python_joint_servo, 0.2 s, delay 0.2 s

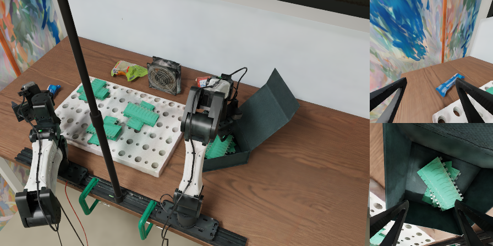R joints 6 108 78 -57 0 40, 354 -220 89, 5 -1 -100, -57 -82 -3, 86. L joints 32 1 3 -7 -37 1, 121 445 207, 36 93 -6, 93 -36 -6, 91. Camera -445 -429 1050, 61 26 -75, 40 -92 1
right.servo_j([0.101, 1.886, 1.363, -0.995, 0.007, 0.695])
right.gripper.move(0.086)
left.servo_j([0.564, 0.021, 0.055, -0.125, -0.644, 0.009])
left.gripper.move(0.091)

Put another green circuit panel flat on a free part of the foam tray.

right.servo_j([0.085, 1.894, 1.298, -0.934, 0.047, 0.705])
right.gripper.move(0.085)
